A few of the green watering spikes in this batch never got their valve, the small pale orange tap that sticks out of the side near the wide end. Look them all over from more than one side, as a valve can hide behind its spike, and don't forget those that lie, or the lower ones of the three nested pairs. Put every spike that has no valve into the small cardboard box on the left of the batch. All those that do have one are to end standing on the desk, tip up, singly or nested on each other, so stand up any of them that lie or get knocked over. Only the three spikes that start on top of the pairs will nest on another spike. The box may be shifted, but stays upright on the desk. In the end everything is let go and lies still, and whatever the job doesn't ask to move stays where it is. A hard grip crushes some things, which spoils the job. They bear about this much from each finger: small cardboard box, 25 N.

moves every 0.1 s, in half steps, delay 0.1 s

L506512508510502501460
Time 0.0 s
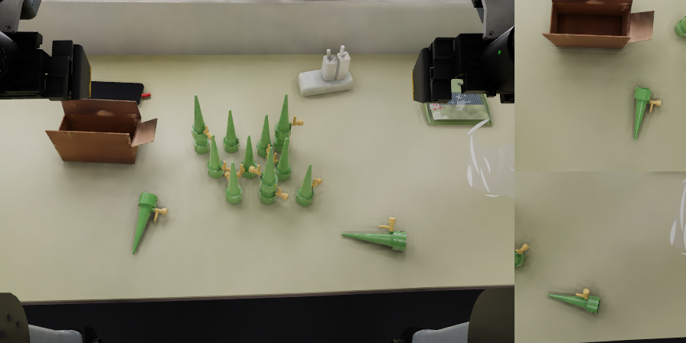C556 R565608348502588548600499497093 L439605349501588547600500497093

L514524517518502504460
L530568505524506503460
L546590494532510504479
L550616480535510503489
L547620483537510501500
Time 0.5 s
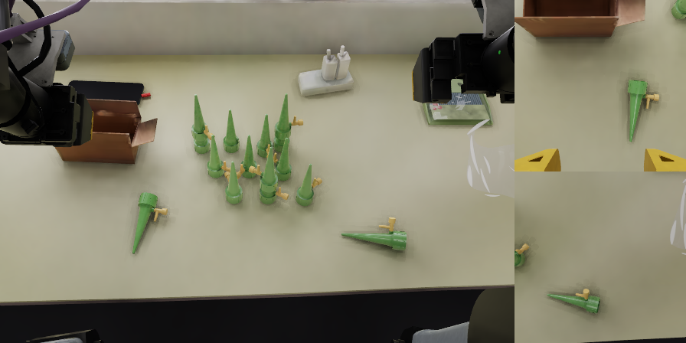C556 R565608348502588548600499497093 L444623345504587549600500492035

L541622490538508499500
L537622495538506499500
L530614505539506498500
L525606514539504498500
L516586524526502498500
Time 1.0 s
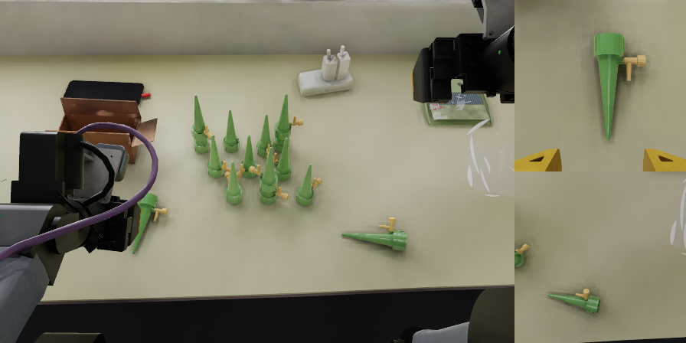C556 R565608348502588548600499497093 L453657334509582556599501483034

L511568525515500499500
L504520533515498499500
L502498532515498500500
L502482528515498500500
L502484521513498500500
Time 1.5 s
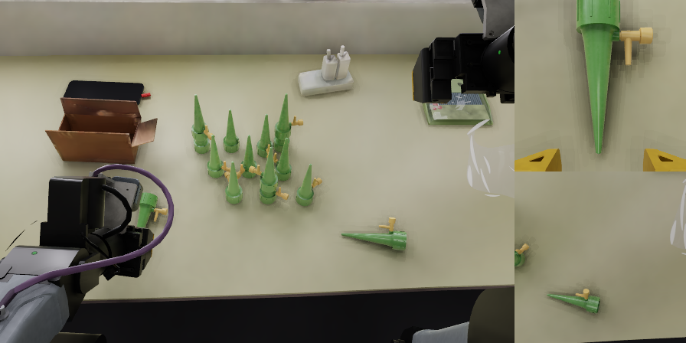C556 R565608348502588548600499497093 L455671335510581558598501482034

L500486515509498499500
L500488513508498501500
L499492508
L500494506
L499496504
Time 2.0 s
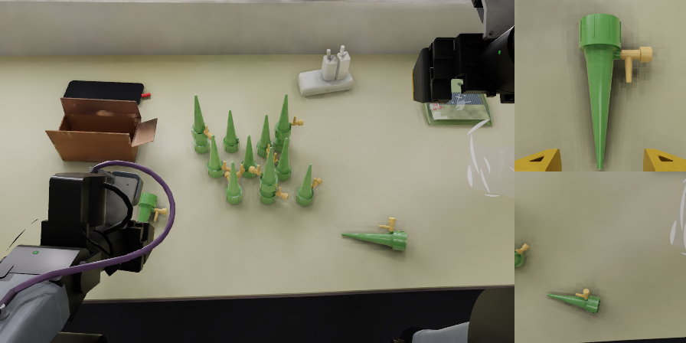C556 R565608348502588548600499497093 L455669337510578562598501483034

hold
hold
hold
L503508518507500498500
L505516537515502499500
L504538535511502499500
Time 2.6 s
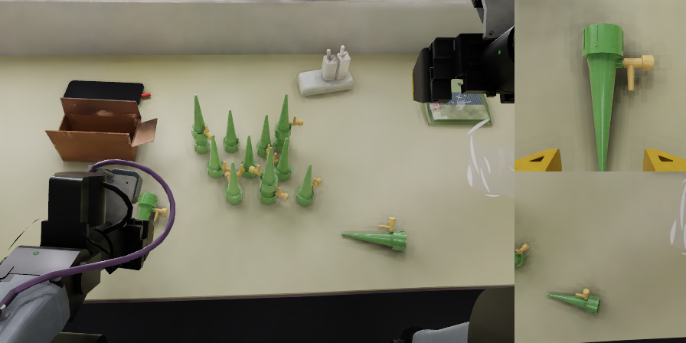C556 R565608348502588548600499497093 L455669338510576564599502483034

L504554528503502499500
L503548518500502500500
L502536513500502500500
L502514513
L502502513
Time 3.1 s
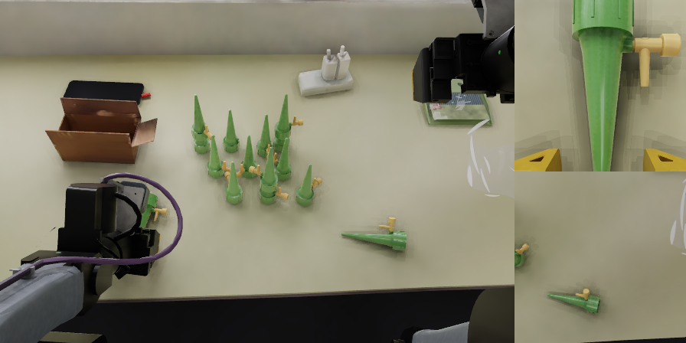C556 R565608349502588548600499497093 L455680340509579561599501483034

L501500509
L501502503
L501506498
L501508496
L501508496
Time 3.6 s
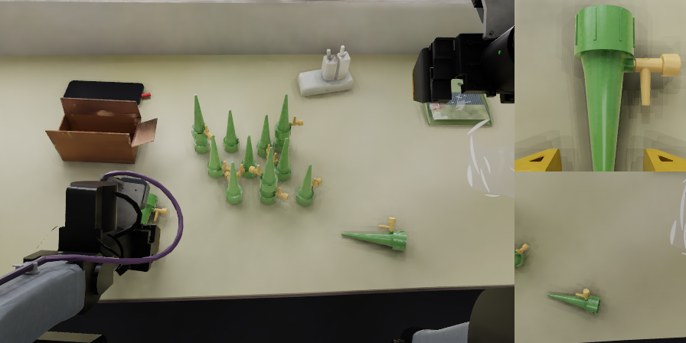C556 R565608349502588548600499497093 L455680342509577563599502483034

L501504496
hold
hold
hold
L501500498500502500466
L501500498500502500466
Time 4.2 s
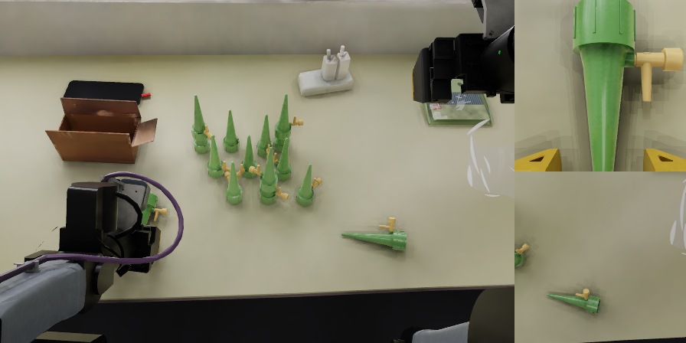C556 R565608349502588548600499497093 L455680341509578562599502483024

L500500500500502500485
L501500498498500499488
L501500498498500499488
L501500498498500499488
R494510492494492494460 L499492483489500501490
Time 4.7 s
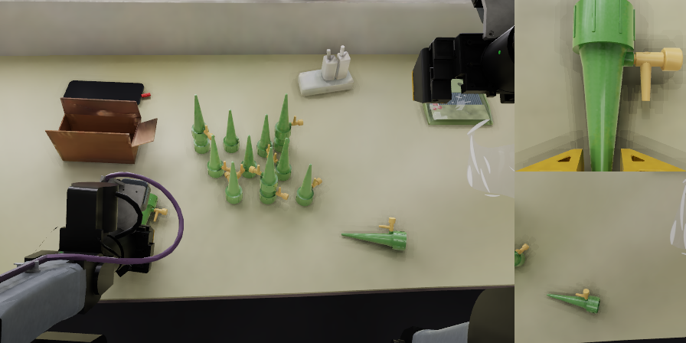C556 R565608349502588548600499497093 L455680341509578562598502482013

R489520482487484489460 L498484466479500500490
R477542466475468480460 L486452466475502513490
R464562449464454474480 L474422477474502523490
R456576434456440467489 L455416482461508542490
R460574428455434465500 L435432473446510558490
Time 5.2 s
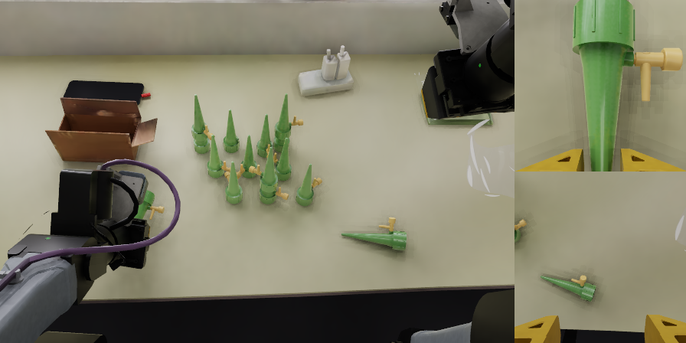C556 R560615345503593537598490517034 L454669340506582557598507480013

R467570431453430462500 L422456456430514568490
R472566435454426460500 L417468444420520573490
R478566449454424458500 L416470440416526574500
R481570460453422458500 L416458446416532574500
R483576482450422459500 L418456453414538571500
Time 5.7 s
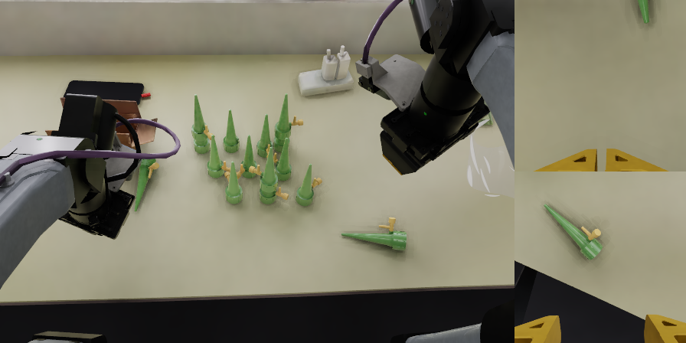C556 R553628338511598518575480563034 L442660339476594523586532461000

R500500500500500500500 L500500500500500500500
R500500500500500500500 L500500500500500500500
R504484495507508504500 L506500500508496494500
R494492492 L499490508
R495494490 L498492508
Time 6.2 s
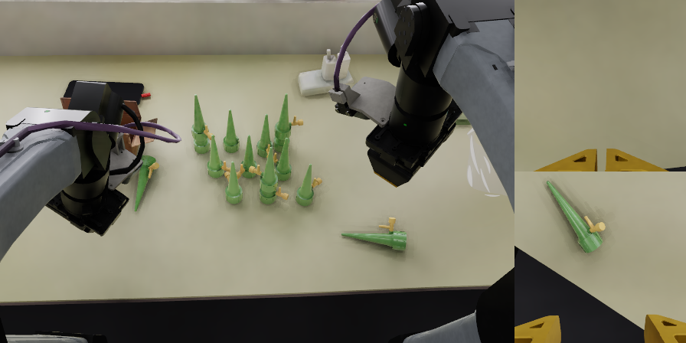C556 R553632339515598513568480570034 L440660338470594516582534454000

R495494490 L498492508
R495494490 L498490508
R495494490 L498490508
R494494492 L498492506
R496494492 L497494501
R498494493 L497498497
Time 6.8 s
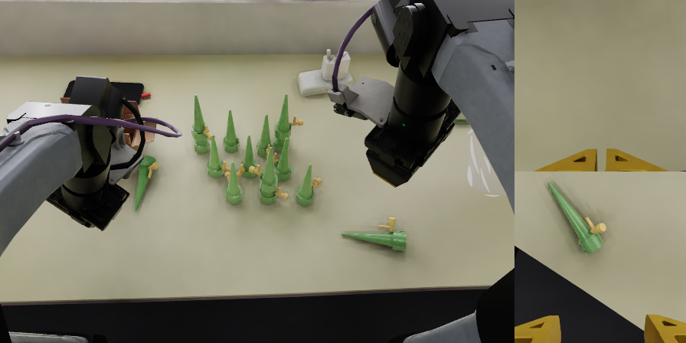C556 R552632339515598513568480571034 L440659339470594517582534454000

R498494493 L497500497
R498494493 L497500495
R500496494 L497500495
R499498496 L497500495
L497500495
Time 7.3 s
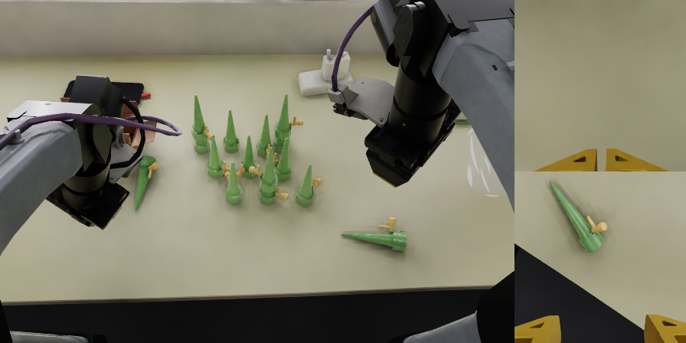C556 R552631339515598513568480571034 L440659340470594517582534455000

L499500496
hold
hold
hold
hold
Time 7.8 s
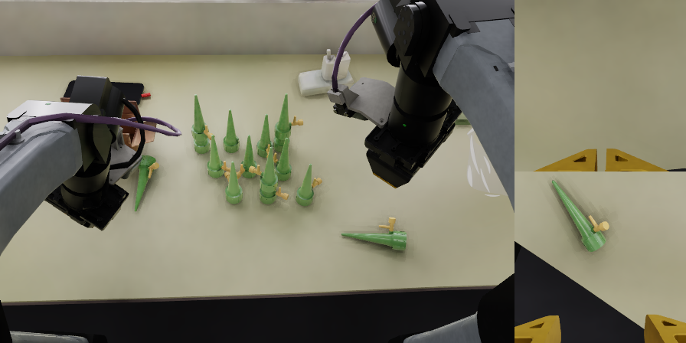C556 R552631338515598513568481571034 L440659339469594516582535455000

hold
L512502521514494490534
L525506541528488477534
L543508564549478459522
L556510581565474441500
L566504584575472429500
L566490590581474423500
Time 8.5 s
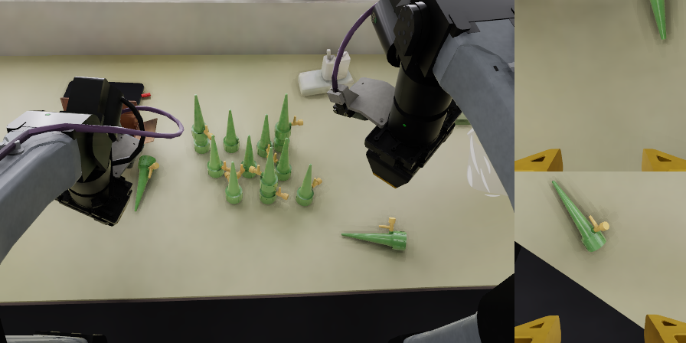C556 R552631338515598513568481571034 L445662345484593533592526471033

L556490587576480432500
L547496582568486444500
L534518563546494462500
L523536545527498475500
L516524536518500483500
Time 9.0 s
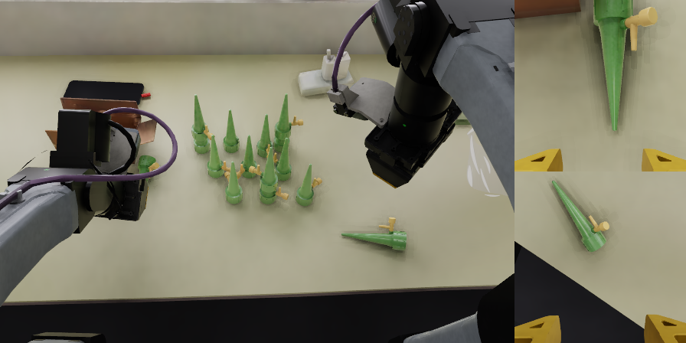C556 R552631338515598513568481571034 L451666353502584555599507486033

L511512526516502488500
L507494523518502489500
L507492519516502490500
L506496514513502492500
L505498510511502493500
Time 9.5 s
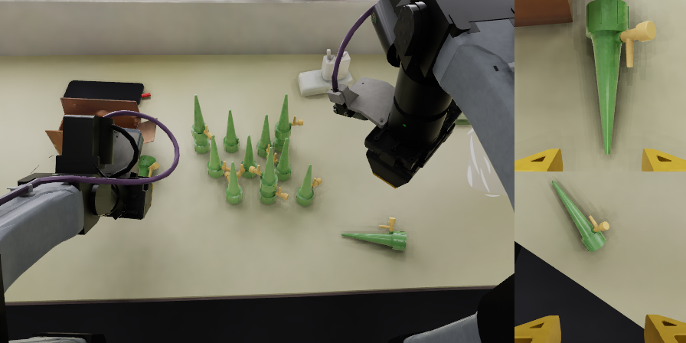C556 R552631338515598513568481571034 L452669355504582557599504487033

L505496510511502493500
L505492512510502495500
L502490513509502497500
L501492509506500500500
L499496504
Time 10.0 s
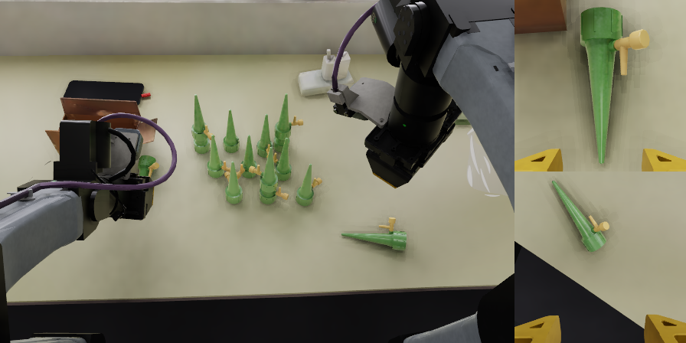C556 R552631338515598513568481571034 L453669356507579560599501486033

hold
hold
hold
L500510515504500501500
L501522530510500501500
L500544532506500500500
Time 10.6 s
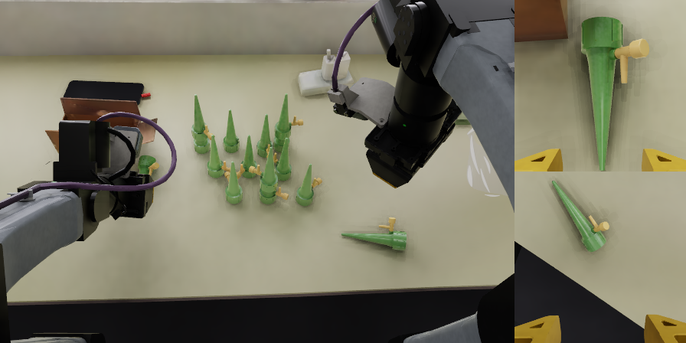C556 R552631338515598513568481571034 L453669357507578562599501486033

L500560525500500500500
L500552519497500501500
L500540515
L500520513
L499510508
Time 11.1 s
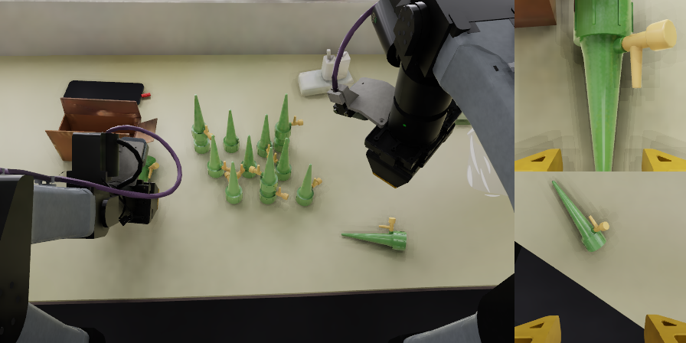C556 R552631338515598513568481571034 L453680360507579561599501486033

L500504506
L501506504
L500508500
L501510498
L499510497
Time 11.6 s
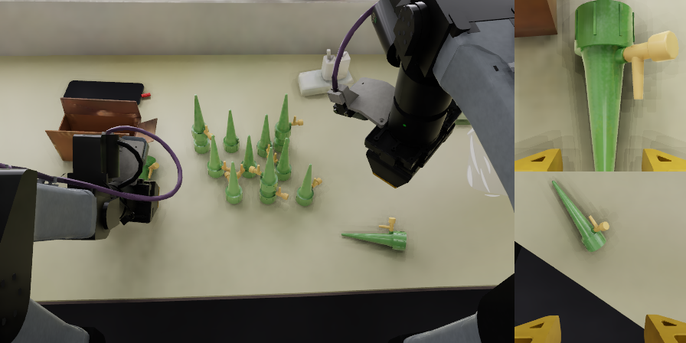C556 R552631338515598513568481571034 L453680361507578562599501486033

L499506497
L498504499
hold
hold
hold
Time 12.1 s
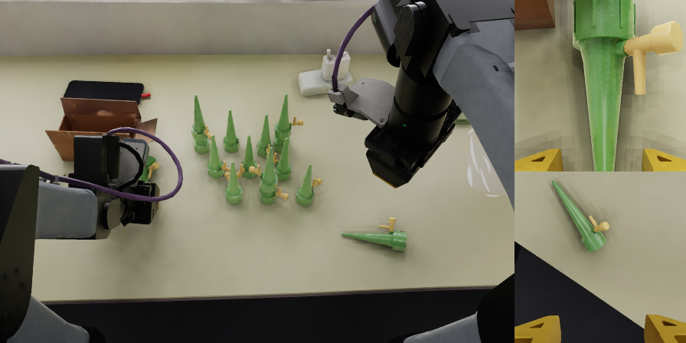C556 R552631338515598513568481571034 L453681361507579561599501486033

hold
hold
L498500499498500499467
L498500499498500499467
L500500500498500499486
L502500501498502499488
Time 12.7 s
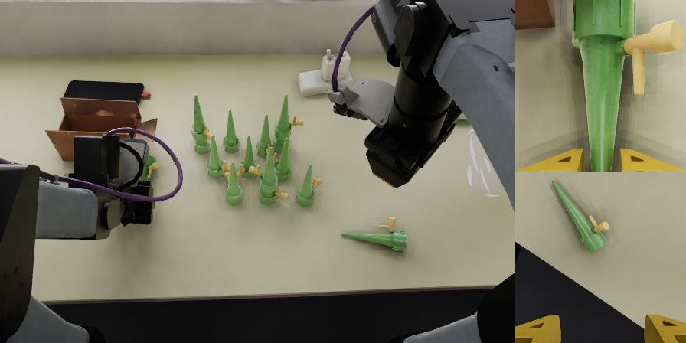C556 R552631338515598513568481571034 L453681361507579561599501487012

L500500500498500499488
L500500500498500499488
R499508502495490494500 L499494470489502501490
R499516504489480488500 L496490440480502502490
R492538506478462478500 L484466413470504514490
R486556506467444471500 L469446398462506526490
R484574510461434465500 L458430413450514545490
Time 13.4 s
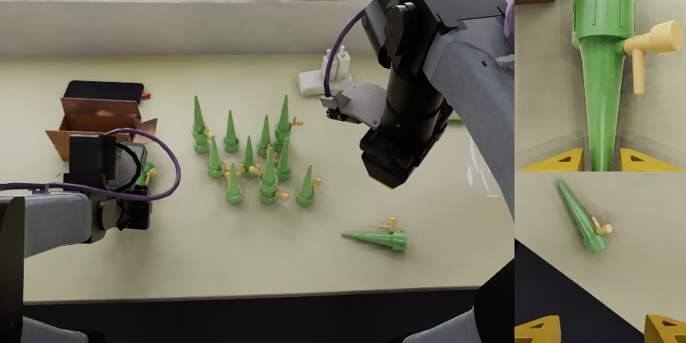C556 R549634340517598508558483580034 L452676353505583555599503486012

R487586508459432464500 L451418436440522558490
R496608507464440468500 L450416446429530566490
R503622505471448472500 L451422436421536569490
R516628497481464479500 L447434422414540571490
R525630495488476484500 L442436417412544573490
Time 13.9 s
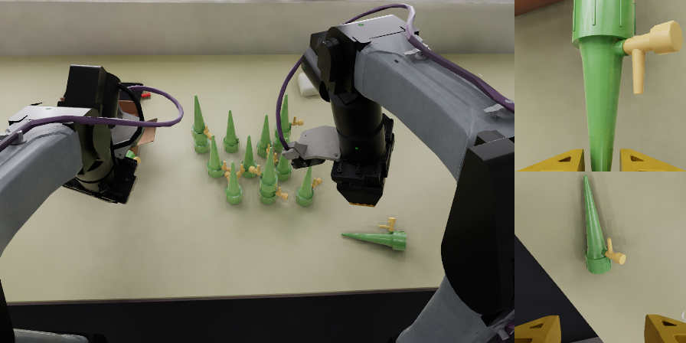C556 R546653341530595496528495596034 L445657351480594529590529467012

R530608486490484486500 L442442425412550573490
R531586482489488488500 L441446435413554571490
R523552486493490489500 L445462449413558571490
R521530488493492489500 L447472462413560571490
R521518488493494489500 L453484475411562568490
